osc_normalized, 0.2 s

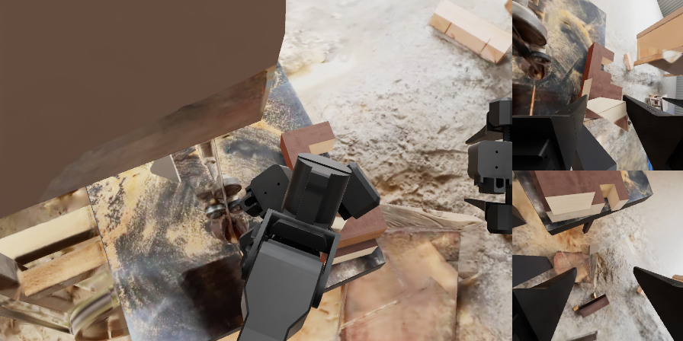R 336 -364 144, 42 18 -89, 85 -43 31, 85. L 373 -109 170, 45 -43 -78, 5 -86 51, 49. Camera 189 58 816, 38 -16 -91, -39 -92 0

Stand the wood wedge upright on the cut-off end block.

[0.000, 0.000, 0.000, 0.000, 0.000, 0.000, -1.00, 0.042, -0.211, -0.025, 0.004, -0.001, -0.038, 0.85]
